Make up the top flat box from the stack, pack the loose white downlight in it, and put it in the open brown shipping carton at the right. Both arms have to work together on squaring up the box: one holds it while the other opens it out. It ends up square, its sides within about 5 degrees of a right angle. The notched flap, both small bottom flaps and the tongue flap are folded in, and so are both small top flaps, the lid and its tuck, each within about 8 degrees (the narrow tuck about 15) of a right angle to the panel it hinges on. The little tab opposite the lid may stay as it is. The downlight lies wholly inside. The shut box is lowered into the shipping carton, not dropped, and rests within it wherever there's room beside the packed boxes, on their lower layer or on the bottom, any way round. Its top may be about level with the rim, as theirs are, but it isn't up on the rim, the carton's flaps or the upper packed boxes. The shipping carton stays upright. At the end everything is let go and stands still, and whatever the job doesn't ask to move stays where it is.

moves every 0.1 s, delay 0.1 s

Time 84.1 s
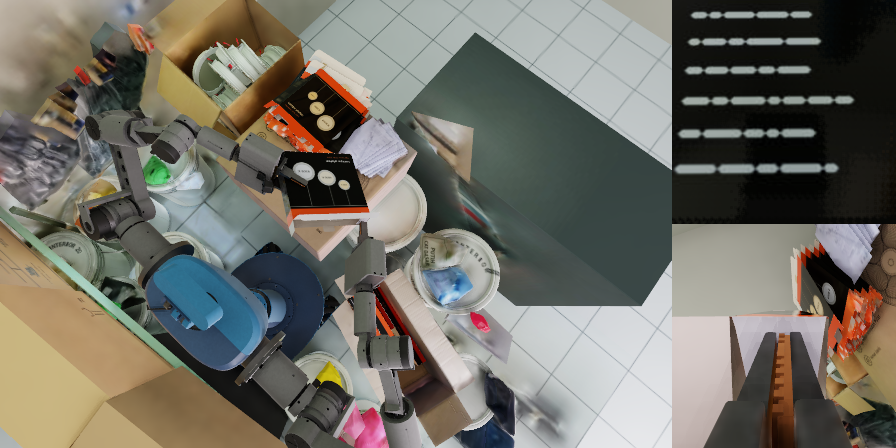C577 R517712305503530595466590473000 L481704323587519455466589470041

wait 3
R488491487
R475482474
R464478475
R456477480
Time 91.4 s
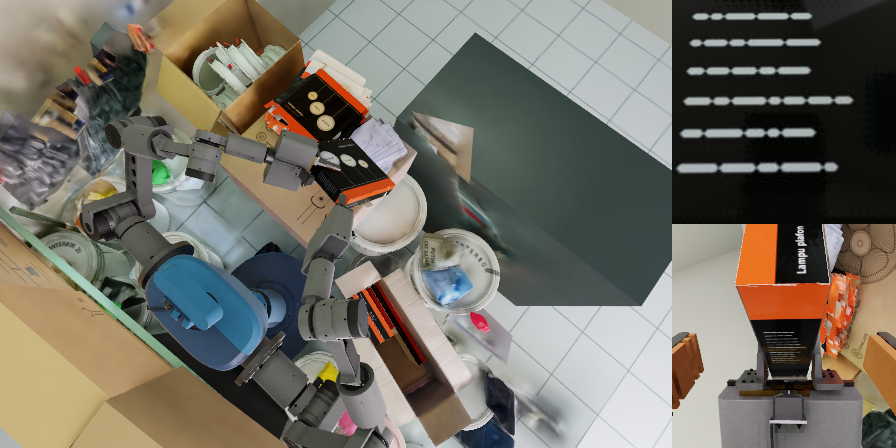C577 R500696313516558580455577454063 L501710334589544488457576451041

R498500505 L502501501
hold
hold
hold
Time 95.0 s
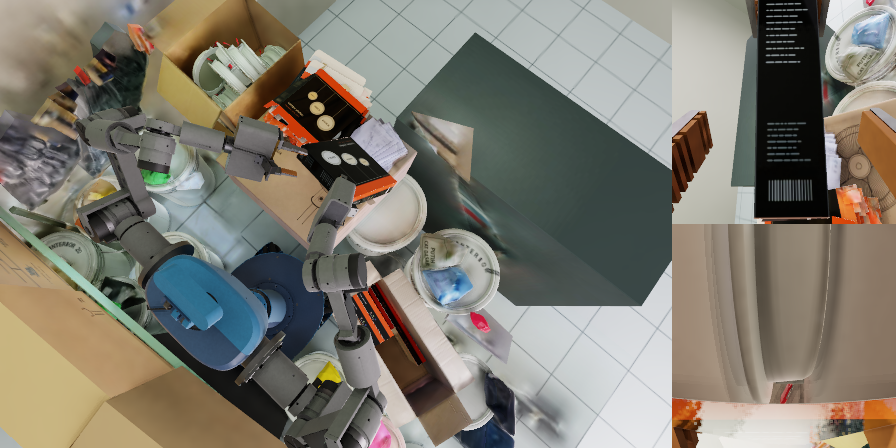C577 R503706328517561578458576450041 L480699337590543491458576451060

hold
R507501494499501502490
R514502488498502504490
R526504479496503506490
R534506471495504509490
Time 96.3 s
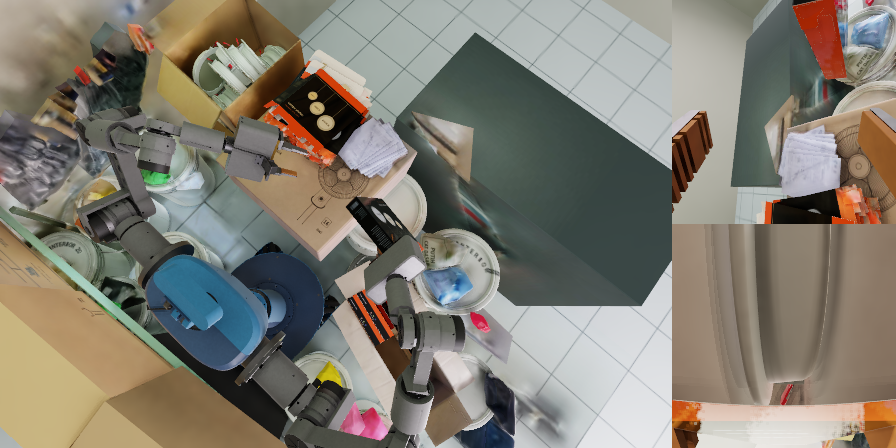C577 R534717290500578563430545445041 L480699337590543491458576451060

R519518461496502511490
R518520463497501510490
R522530475498500508490
R525539486498500508490
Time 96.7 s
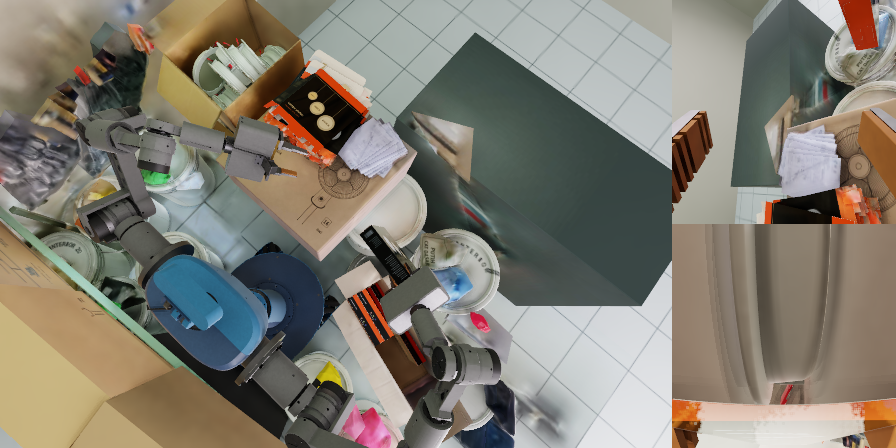C577 R542728275489580559424532443041 L480699337590543491458576451060

R523542487497501508490
R522543486497502507490
R520544484498501506490
R517544482498501506490
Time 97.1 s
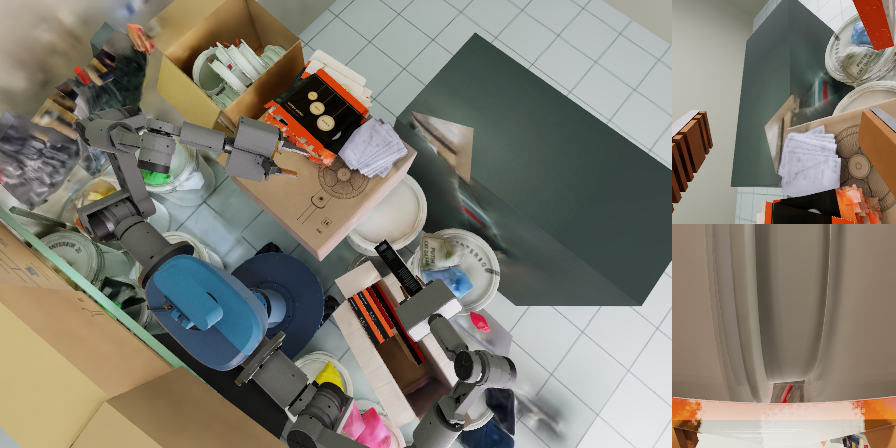C577 R550744270483580557421523443041 L480699337590543491458576451060

R514544481497502506490
R513544479497502506490
R510544477497502506490
R508544476497503506490
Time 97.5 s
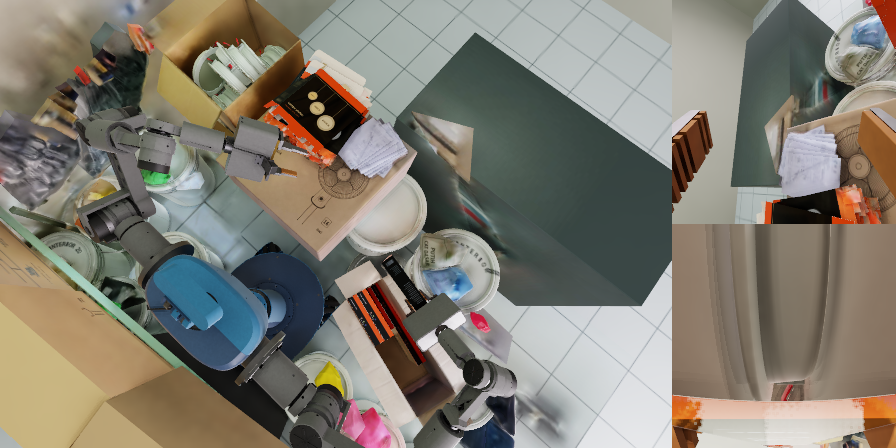C577 R556766260476581553418513444041 L480699337590543491458576451060

R505542473497503505490
R503542472496502505490
R501537474496502504490
R499531476497503504490
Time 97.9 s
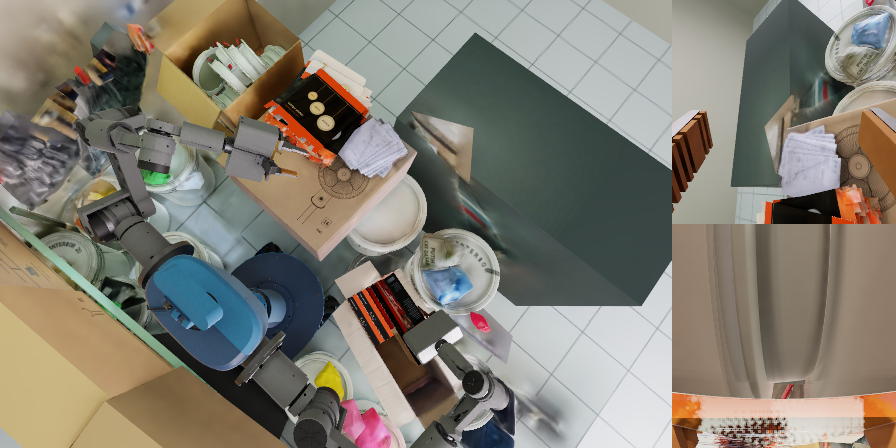C577 R557783249472582550416504446041 L480699337590543491458576451060

R499521483498502503490
R499514488
R499507494
R501502498
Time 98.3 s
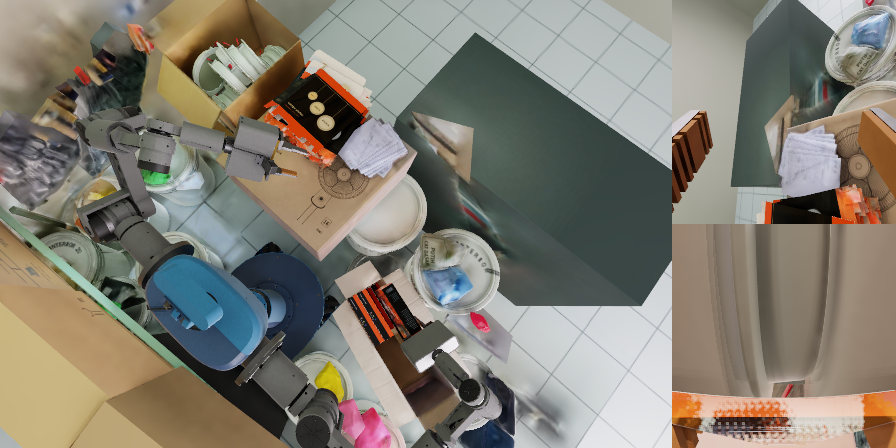C577 R557790243471582549415501448041 L480699337590543491458576451060

hold
hold
hold
R499510500
R500520500
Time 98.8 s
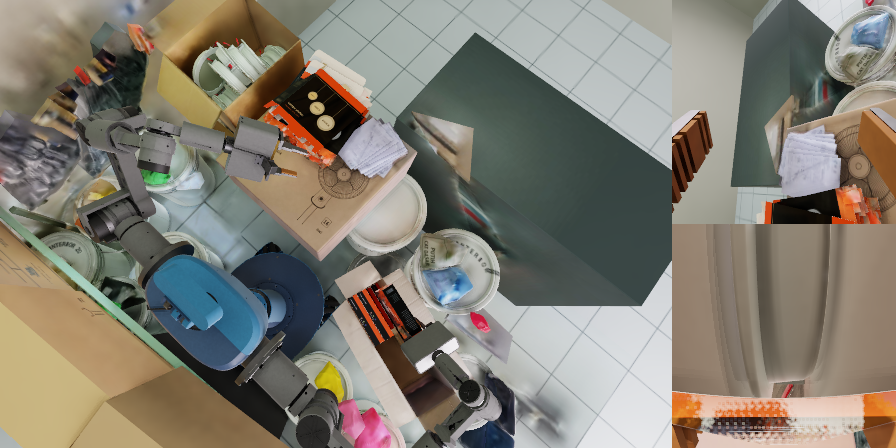C577 R557792244471582549415501447041 L480699337590543491458576451060

R500530500
R499538500
R499546499
R500550499
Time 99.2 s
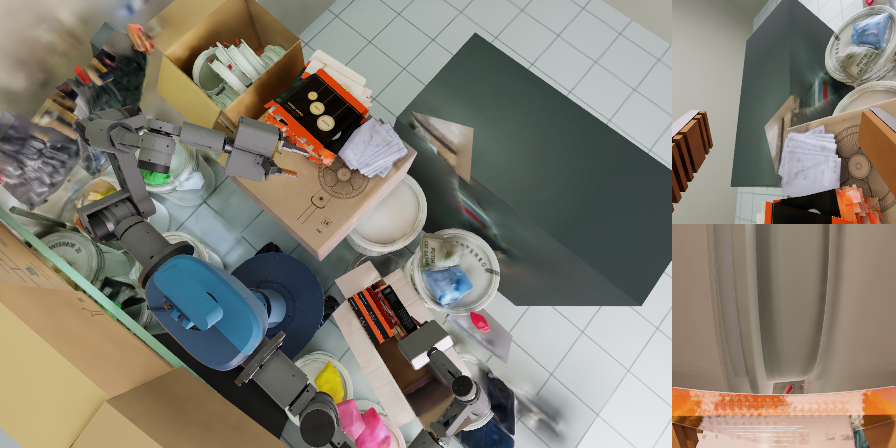C577 R557808244471582549415502447041 L480699337590543491458576451060

R499552499499501502490
R499552499
R498548499498500502490
R497544499498500503490
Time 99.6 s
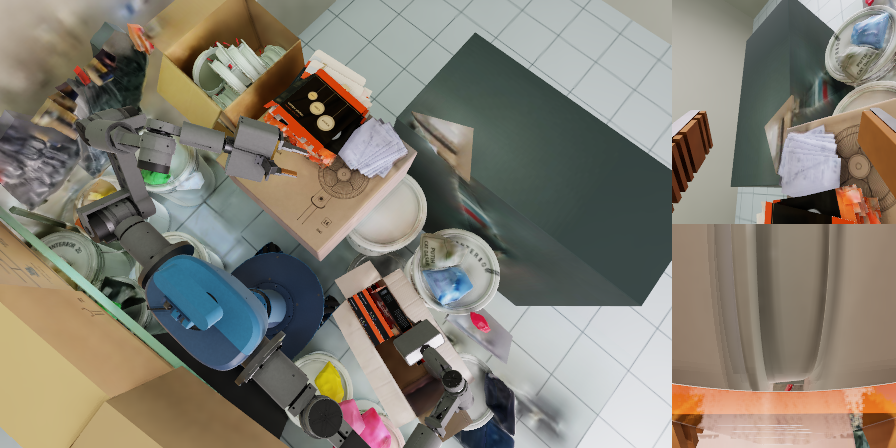C577 R557829243470582548415499447041 L480699337590543491458576451060

R497537499498500503490
R498532499
R498524499499500501490
R497517499499500502490
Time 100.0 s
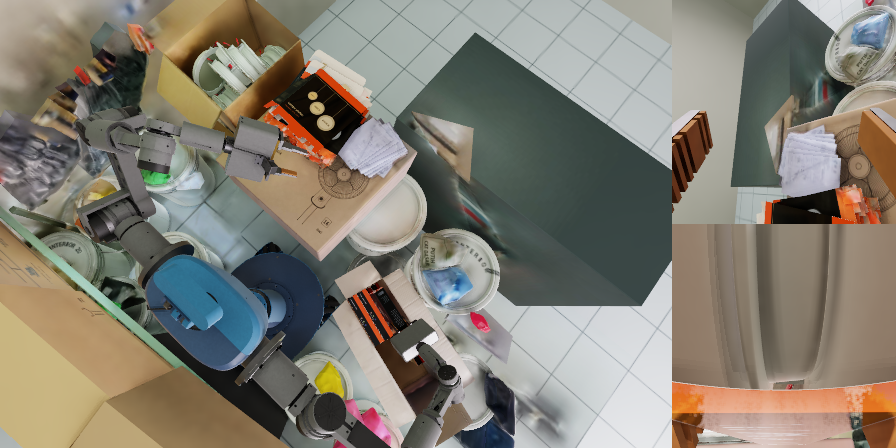C577 R556843243467582546415496447041 L480699337590543491458576451060

R498512500
R498509500
R499507499
R500505499
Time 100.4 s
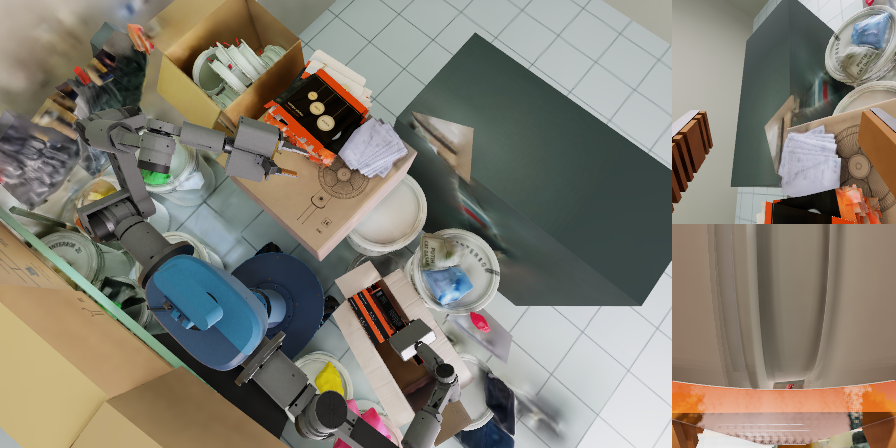C577 R556847243466582546415495447041 L480699337590543491458576451060

R500502500
hold
hold
hold
R500501500499500501514
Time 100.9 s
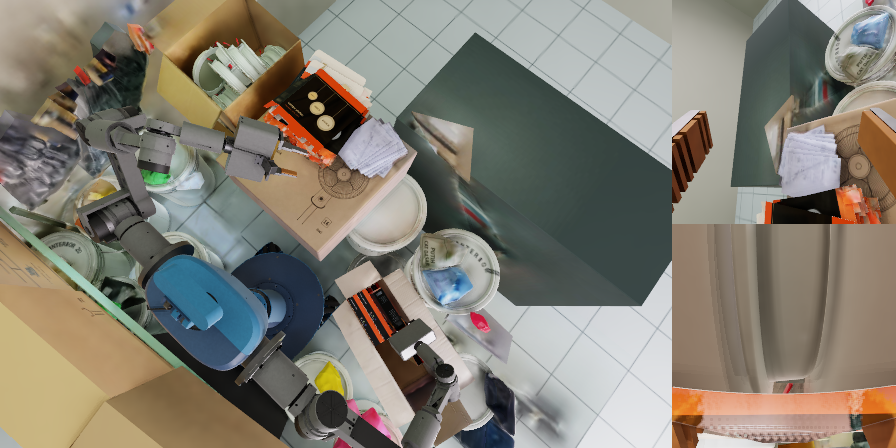C577 R556848243466582547415495447041 L480699337590543491458576451060

R499501500500500501508
hold
hold
hold
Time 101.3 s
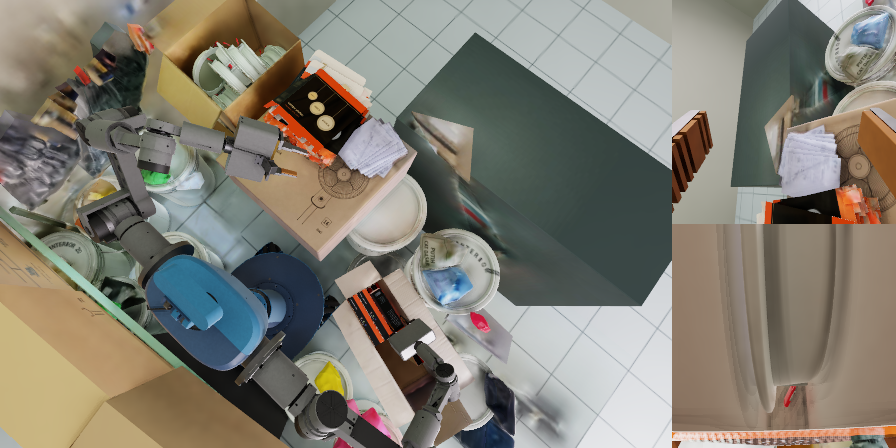C577 R556848243466582546415494447049 L480699337590543491458576451060

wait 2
R500496500
R500492500
R501486500
R501482500
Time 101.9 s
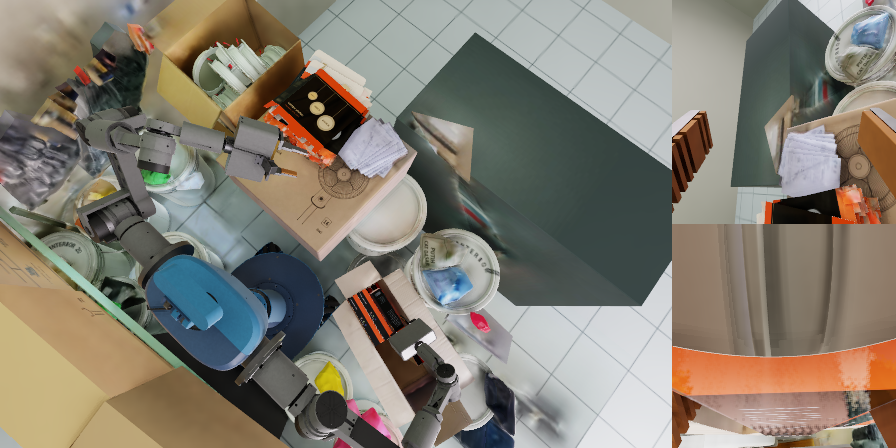C577 R556845243465582546415494447049 L480699337590543491458576451060

R500474500
R500467500
R502463502
R502460504
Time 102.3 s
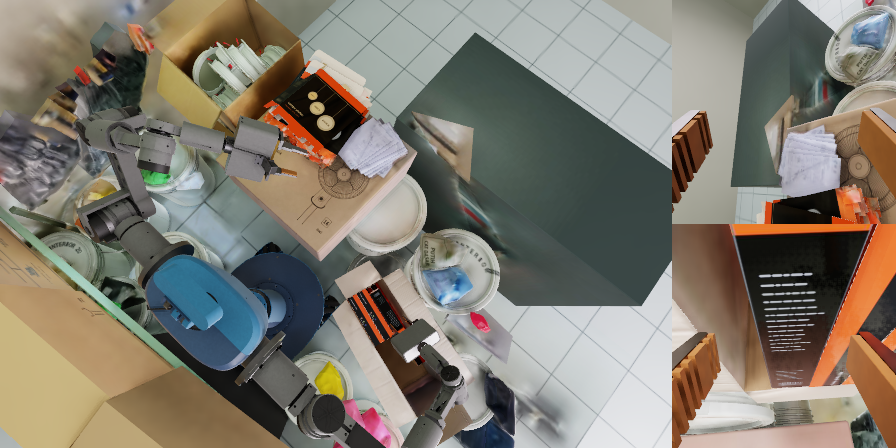C577 R556831243465582546415494448049 L480699337590543491458576451060

R502460503
R501460501
R500459499
R499460496
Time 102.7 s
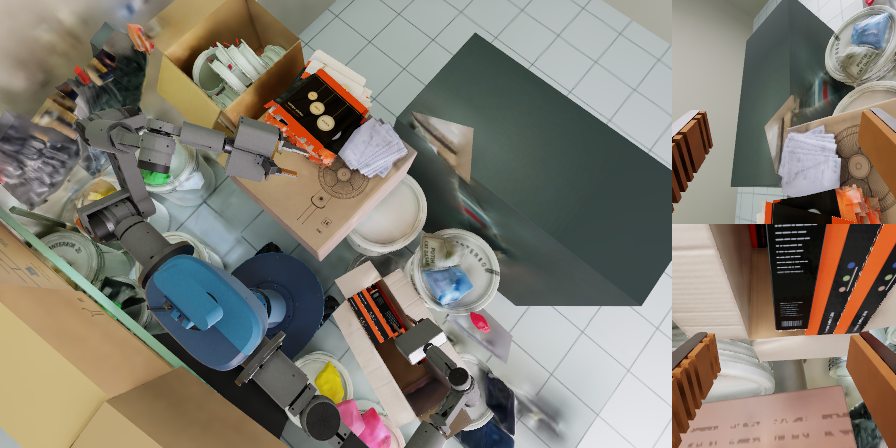C577 R556814244465582546415494448049 L480699337590543491458576451060

R500477497
R501495500
hold
hold
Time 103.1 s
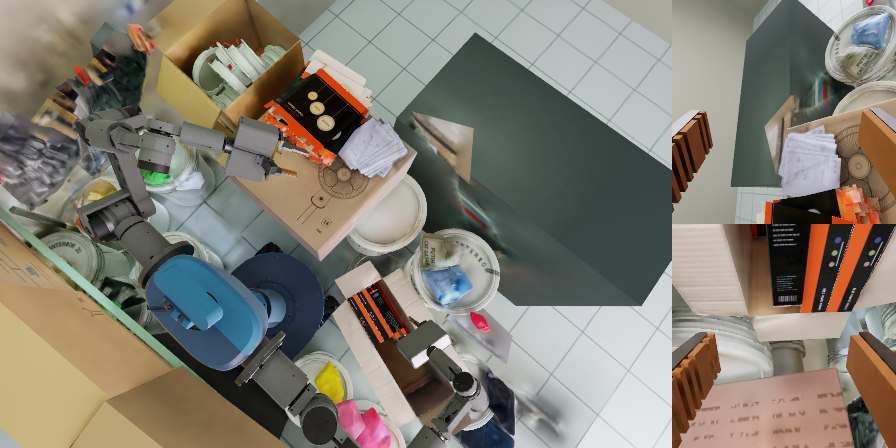C577 R556808243466581547415494448049 L480699337590543491458576451060

hold
hold
hold
hold
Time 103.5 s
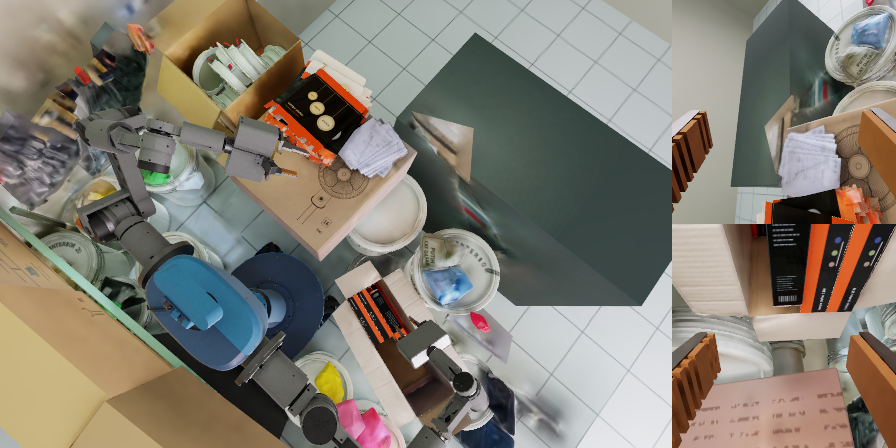C577 R556808243466581547415494448049 L480699337590543491458576451060

hold
hold
hold
hold
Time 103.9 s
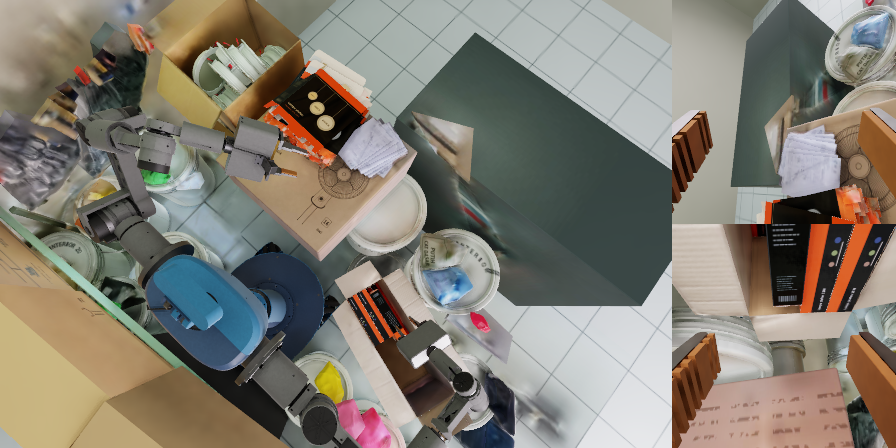C577 R556808243466581547415494448049 L480699337590543491458576451060

hold
hold
hold
hold
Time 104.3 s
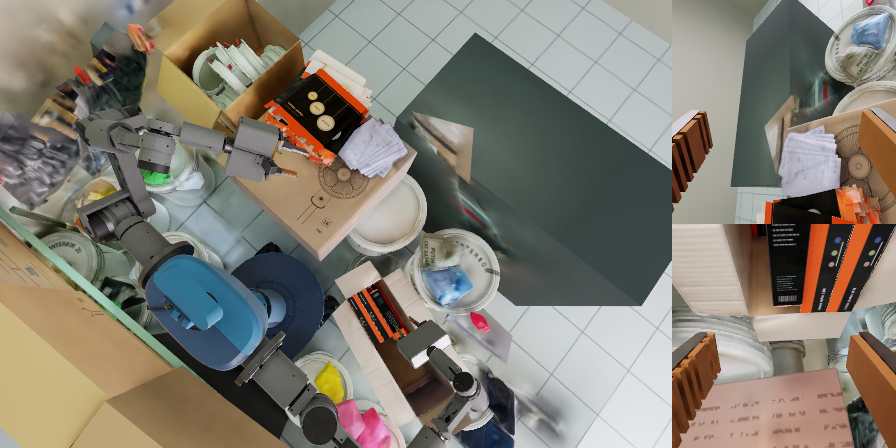C577 R556808243466581547415494448049 L480699337590543491458576451060

done
